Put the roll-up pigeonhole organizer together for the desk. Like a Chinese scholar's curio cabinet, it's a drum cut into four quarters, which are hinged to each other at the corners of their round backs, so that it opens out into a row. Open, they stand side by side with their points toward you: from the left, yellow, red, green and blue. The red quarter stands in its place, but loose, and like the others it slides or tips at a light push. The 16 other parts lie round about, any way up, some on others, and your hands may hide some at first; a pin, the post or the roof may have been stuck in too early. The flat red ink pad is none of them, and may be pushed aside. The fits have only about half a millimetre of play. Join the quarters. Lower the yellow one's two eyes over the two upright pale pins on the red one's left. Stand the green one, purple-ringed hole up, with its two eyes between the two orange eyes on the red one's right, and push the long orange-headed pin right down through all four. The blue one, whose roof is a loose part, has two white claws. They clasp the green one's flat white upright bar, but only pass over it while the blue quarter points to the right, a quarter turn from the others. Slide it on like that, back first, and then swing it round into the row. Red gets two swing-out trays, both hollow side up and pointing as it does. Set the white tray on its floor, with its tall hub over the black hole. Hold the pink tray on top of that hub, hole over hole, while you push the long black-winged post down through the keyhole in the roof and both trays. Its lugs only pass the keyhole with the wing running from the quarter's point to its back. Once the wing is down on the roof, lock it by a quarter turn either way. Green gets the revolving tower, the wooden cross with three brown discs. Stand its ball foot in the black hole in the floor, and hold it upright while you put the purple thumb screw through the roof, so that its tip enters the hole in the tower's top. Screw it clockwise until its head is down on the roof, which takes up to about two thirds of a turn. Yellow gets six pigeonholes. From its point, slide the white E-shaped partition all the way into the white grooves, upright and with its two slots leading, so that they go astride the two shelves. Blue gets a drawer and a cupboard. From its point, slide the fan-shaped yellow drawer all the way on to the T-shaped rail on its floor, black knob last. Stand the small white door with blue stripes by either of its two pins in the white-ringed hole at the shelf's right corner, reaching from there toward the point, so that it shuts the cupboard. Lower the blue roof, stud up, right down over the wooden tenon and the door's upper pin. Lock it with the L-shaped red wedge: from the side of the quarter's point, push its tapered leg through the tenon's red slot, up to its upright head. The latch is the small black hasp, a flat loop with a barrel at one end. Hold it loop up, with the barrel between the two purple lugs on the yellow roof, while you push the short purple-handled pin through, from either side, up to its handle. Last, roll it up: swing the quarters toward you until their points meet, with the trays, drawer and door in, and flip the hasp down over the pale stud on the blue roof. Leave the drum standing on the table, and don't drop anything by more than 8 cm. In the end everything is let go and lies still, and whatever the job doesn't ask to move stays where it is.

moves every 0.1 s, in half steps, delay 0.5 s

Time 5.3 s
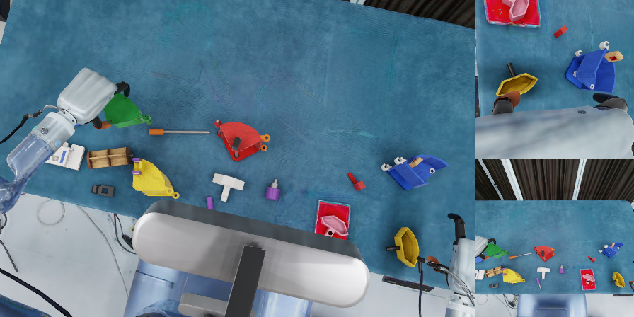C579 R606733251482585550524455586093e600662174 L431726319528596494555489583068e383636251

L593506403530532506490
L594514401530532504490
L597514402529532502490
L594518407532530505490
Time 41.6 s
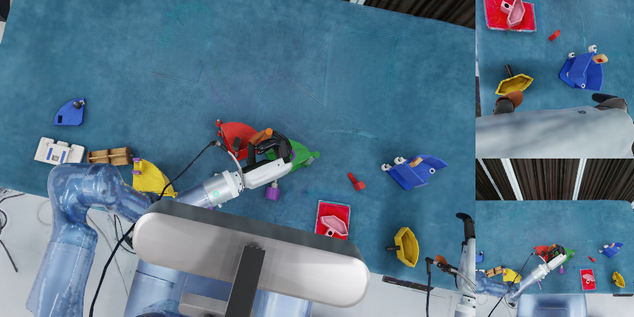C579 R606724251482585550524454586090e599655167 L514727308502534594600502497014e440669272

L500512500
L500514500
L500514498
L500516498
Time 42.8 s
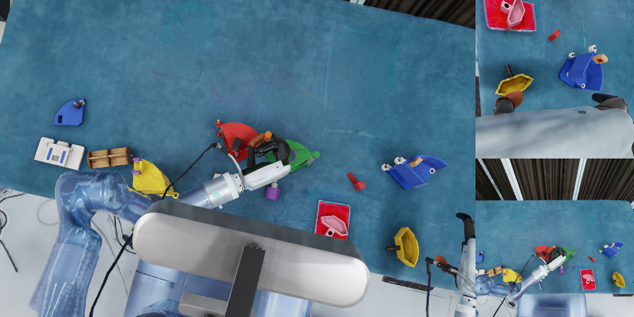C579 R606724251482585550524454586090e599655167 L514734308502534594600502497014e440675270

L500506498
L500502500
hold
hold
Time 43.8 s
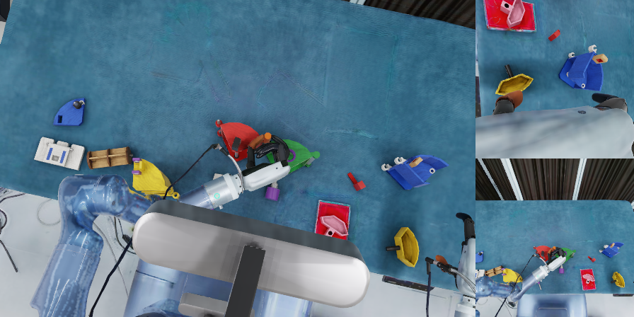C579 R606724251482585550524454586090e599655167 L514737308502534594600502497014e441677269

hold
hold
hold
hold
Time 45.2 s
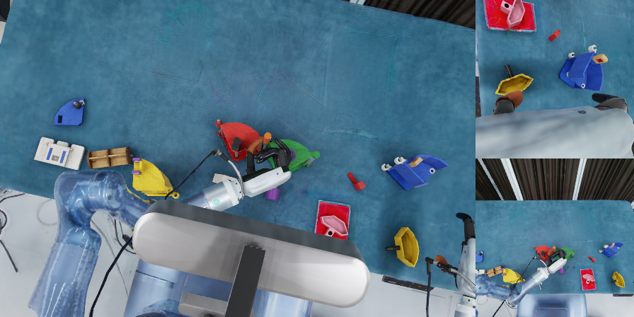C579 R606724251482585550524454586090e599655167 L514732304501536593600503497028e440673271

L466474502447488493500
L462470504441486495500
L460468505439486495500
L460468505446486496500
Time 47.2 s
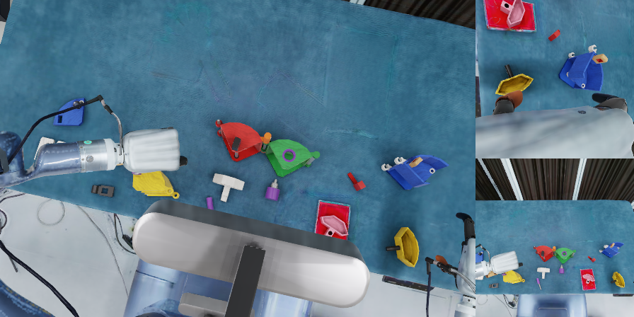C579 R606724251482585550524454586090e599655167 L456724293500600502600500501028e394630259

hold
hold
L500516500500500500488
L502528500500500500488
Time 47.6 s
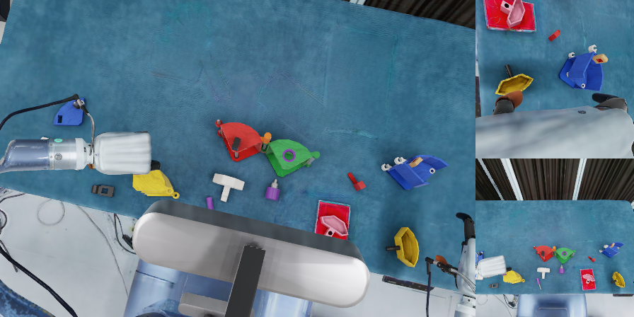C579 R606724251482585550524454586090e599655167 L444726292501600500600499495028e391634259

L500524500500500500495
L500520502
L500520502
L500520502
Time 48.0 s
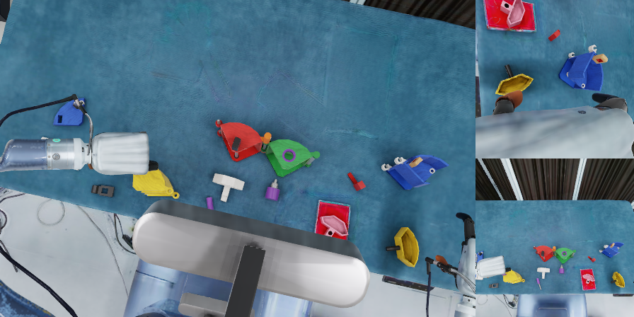C579 R606724251482585550524454586090e599655167 L444727292501600500600499494028e391635259

L500516502
L500514502
L500512502
L500514502
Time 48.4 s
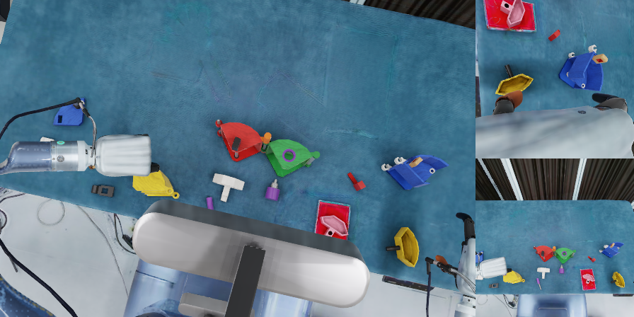C579 R606724251482585550524454586090e599655167 L444731291501600500600499494022e391638260

L500514502
L500508502
L501502504
L501500504
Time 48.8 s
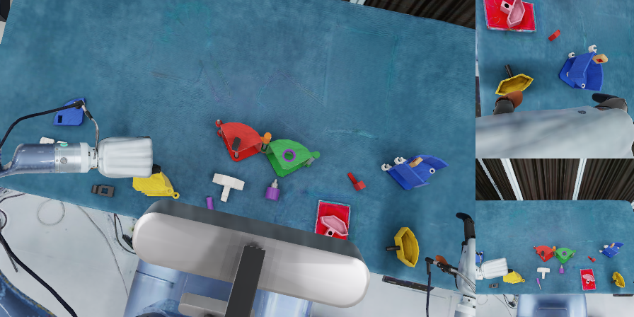C579 R606724251482585550524454586090e599655167 L444734291501600500600499494022e391641261

hold
hold
hold
hold
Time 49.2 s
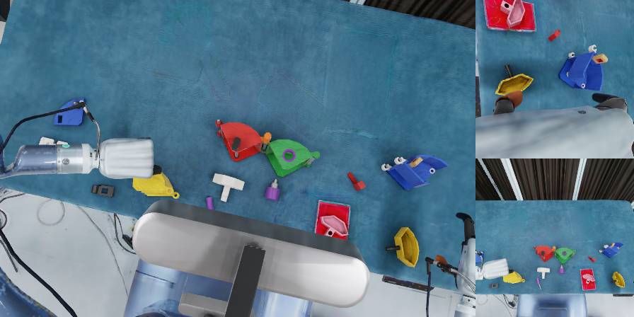C579 R606724251482585550524454586090e599655167 L444736291501600500600499494022e391643261

hold
hold
L500500500500500500481
L500500500500500500481
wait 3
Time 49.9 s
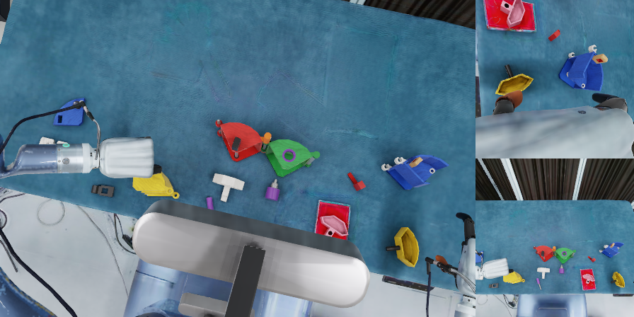C579 R606724251482585550524454586090e599655167 L444736292501600500600499494022e391643261

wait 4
L500490500
L500478502
L502468510500496500500
L504464518
L512458542502490498500
L521454565505484497500
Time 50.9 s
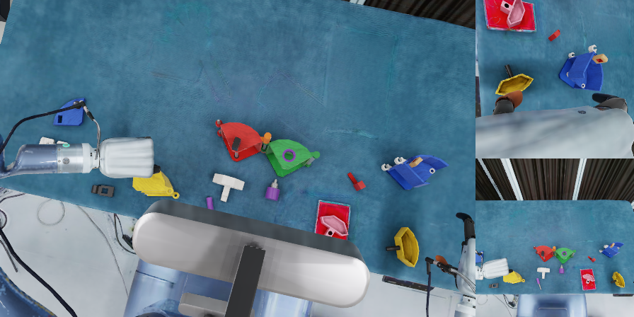C579 R606724251482585550524454586090e599655167 L444736292501600500600499494005e391643261

L529452594507476496500
L534454607507474494500
L542466603505474497500
L547482588503474497500
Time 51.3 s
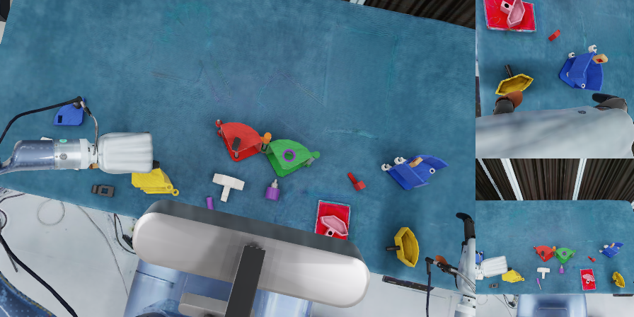C579 R606724251482585550524454586090e599655167 L444731294501600499600499497005e391639261

L550502558500478498500
L550514540498480500500
L550526520496484501500
L551530509494486501500
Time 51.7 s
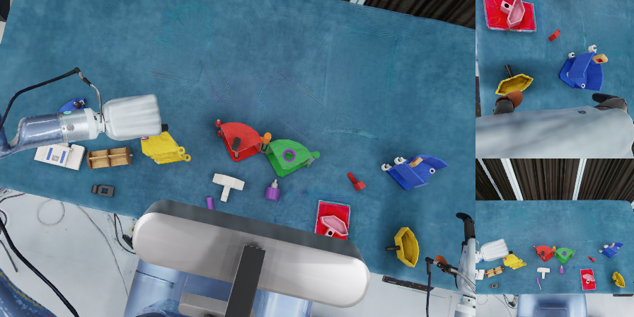C579 R606724251482585550524454586090e599655167 L451722315503600504599496516005e395636262

L543530500494490501500
L536524498494492501500
L520514498
L511502495
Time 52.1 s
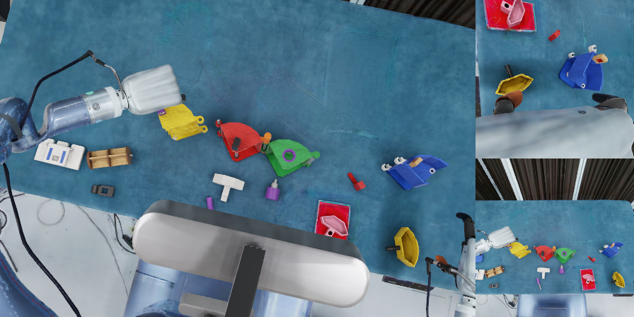C579 R606724251482585550524454586090e599655167 L459724325502600504596496529005e399637265

L504498499
L504496499
L502496502
L502496502
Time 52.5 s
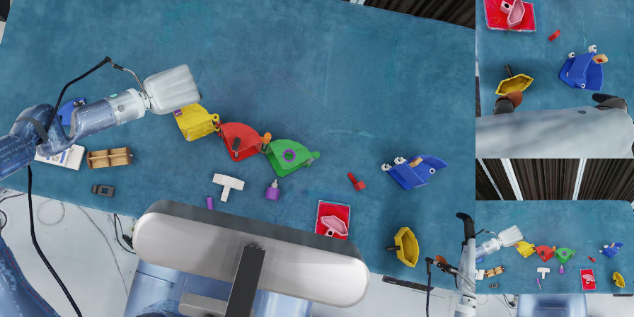C579 R606724251482585550524454586090e599655167 L466729325500600501593499536005e402639267

L502496500
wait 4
L500504500
L500508502
L500512500
L500512500
L500514498
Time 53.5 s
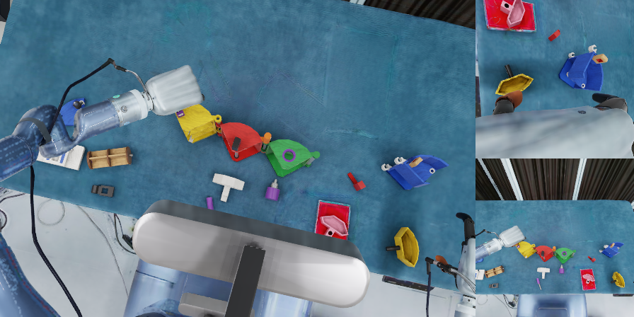C579 R606724251482585550524454586090e599655167 L467730325501600501593499536005e402640267

L500514500
L500510498
L500504500
hold
hold
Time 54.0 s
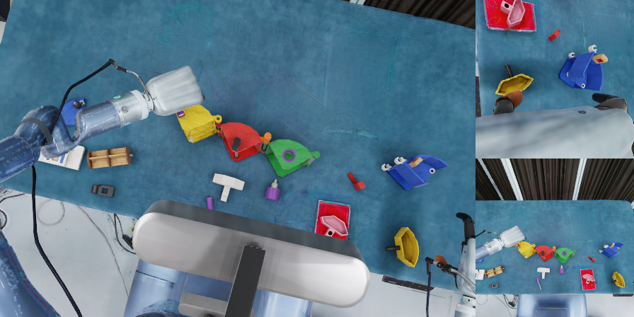C579 R606724251482585550524454586090e599655167 L467731325501600501593499536005e402641268

hold
hold
hold
hold
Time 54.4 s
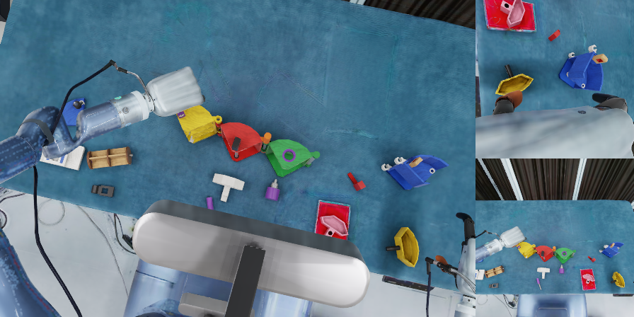C579 R606724251482585550524454586090e599655167 L467732325501600501593499536005e402642268

L500508498
L500512498498500498500
L500514498
L500512500
L500512498
L500512498
L500512498
L500512498
L500508498
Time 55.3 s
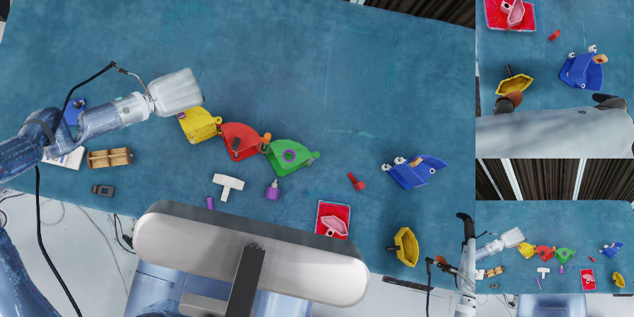C579 R606724251482585550524454586090e599655167 L467734325502600500593499536005e402644268

hold
hold
hold
L500502500500500502524
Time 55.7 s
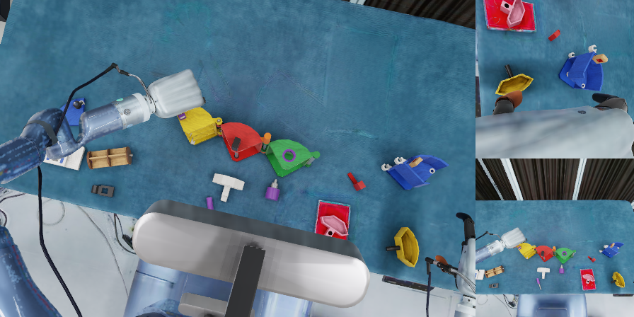C579 R606724251482585550524454586090e599655167 L467736325502600500593498536005e403646269

L500502500500500502524
L500502498500500500514
L500500498500500500505
hold
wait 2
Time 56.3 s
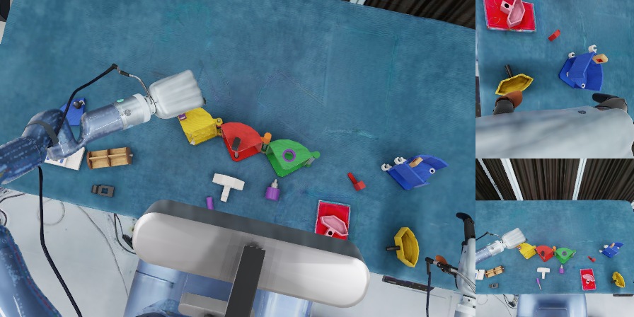C579 R606724251482585550524454586090e599655167 L467737325501600500593499536011e403646269

hold
hold
hold
hold
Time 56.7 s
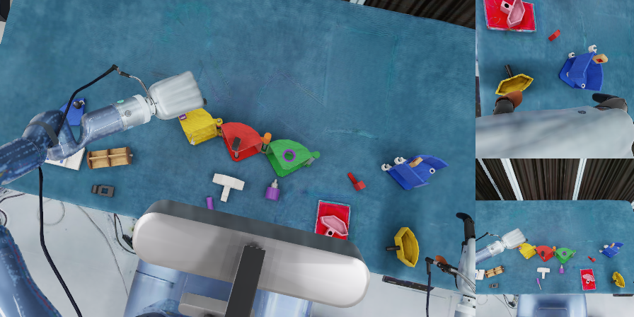C579 R606724251482585550524454586091e599655167 L467737325501600500593499536017e402646269

R490512510495492497460 L500488500
R480522521492486494460 L500476500
R462538539487474489460 L498468500
R448552551482466484483 L494468501500498498500
R438562561479460480493 L485470497501494496500
R435566566477456481500 L478470495501492496500
R435566568477454479500 L460474488500484490500
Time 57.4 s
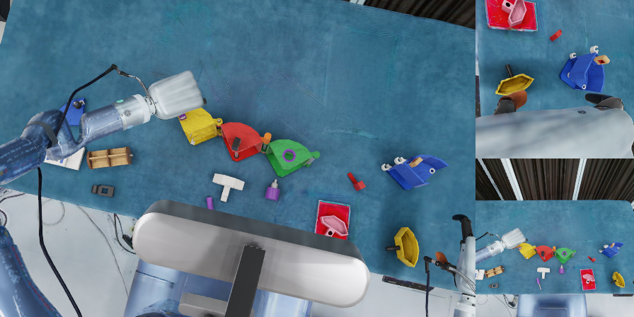C579 R605726253482586548521456587064e599655169 L467736325501600500593499536017e402645268

R435566568477454479500 L445476486501478487500
R436564564477458481500 L419484475499466480500
R441560558479460480500 L403486471500458473500
R449550548482468484500 L390492467499452469500
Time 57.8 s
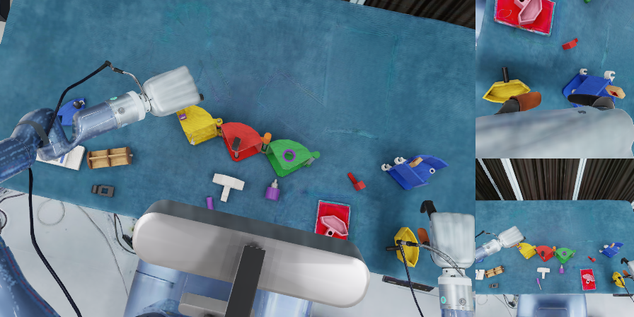C579 R594738265484594529490469594033e601657182 L465729324503600500592497539017e398640265

R458542540487472487500 L392492467499452469500
R470532529490480490500 L392492467501450469500
R476524522492484492500 L392490467501450469500
R486512511495492495500 L394492465501452469500
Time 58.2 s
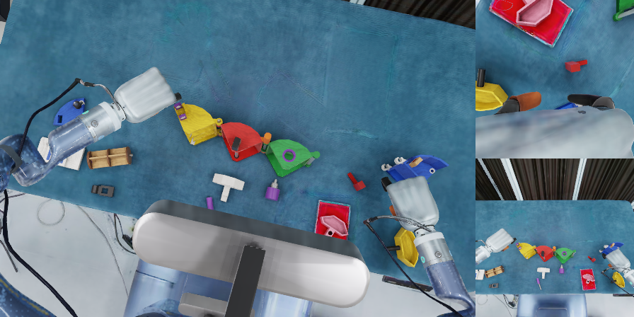C579 R583750276490599512462485591033e601659196 L453725321513599504583487554017e389639258

R495504503 L394494467501452469500
L398494468502454471500
L405494468502458473500
L421494475501466479500
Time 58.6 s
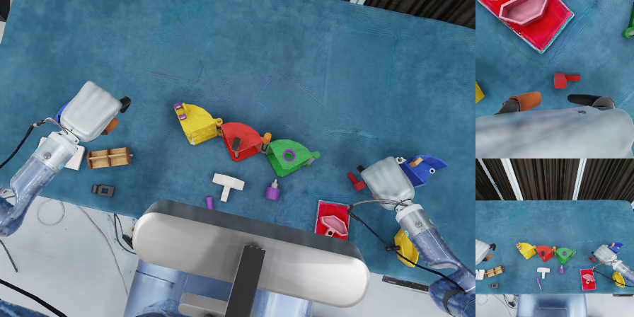C579 R575758284498600501446498584033e597661209 L428723314533593514552470580017e376644244

L432496479502470483500
L451496484501478487500
L462500488500484490500
L482498494501494494500
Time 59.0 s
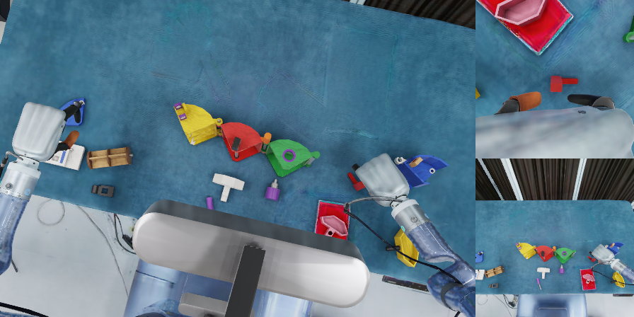C579 R575758284499600501444499583033e597661211 L409721309543586526521463590017e370648234

L493500497
hold
hold
hold
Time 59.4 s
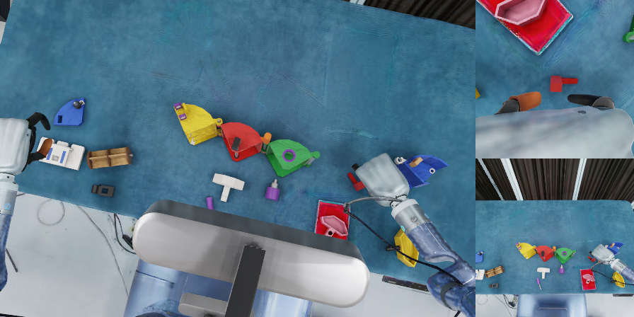C579 R575758284499600501444499583033e597661211 L396720305547581535499461592017e368650227

R500516500
R498530500
R493528497
R493522497
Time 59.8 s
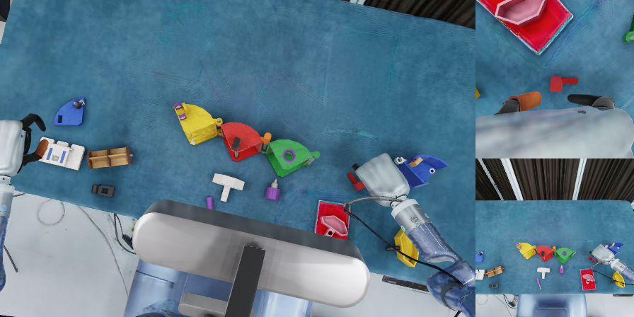C579 R575758284499600501444499583033e596661211 L395720305548580536498461592017e368650226

R498522498
R495524497
R495520497
R496514499
R498514498
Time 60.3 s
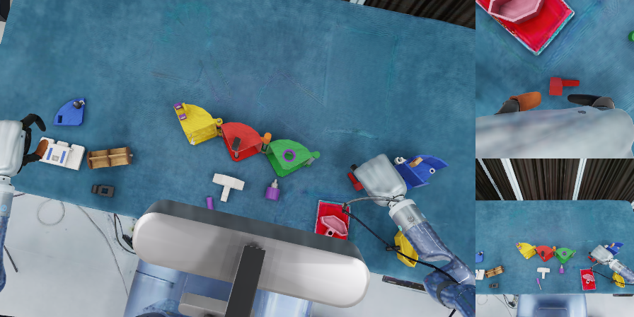C579 R575762285500600501445499583033e596665212 L395720305548580536498460592017e368650226

R498516498
R495518497
R497512497
R497506497
